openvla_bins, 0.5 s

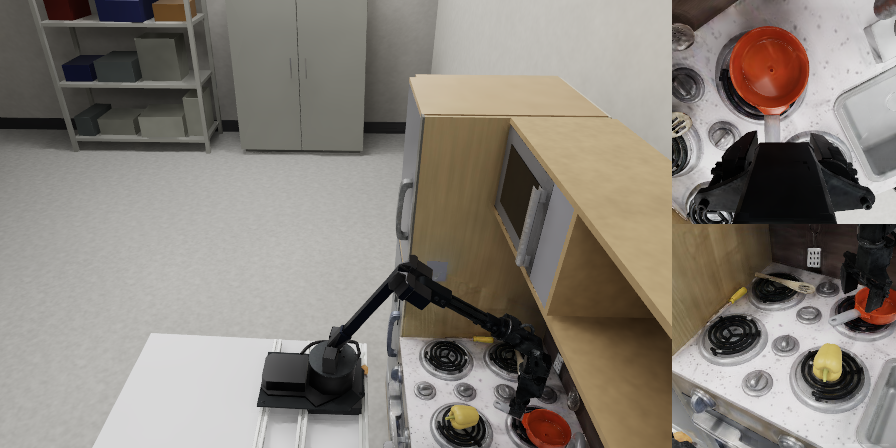R 386 373 1034, 2 84 53, -52 46 -72, 51. Camera 970, 0 -85 -53

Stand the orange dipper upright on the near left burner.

128 131 128 129 132 133 255
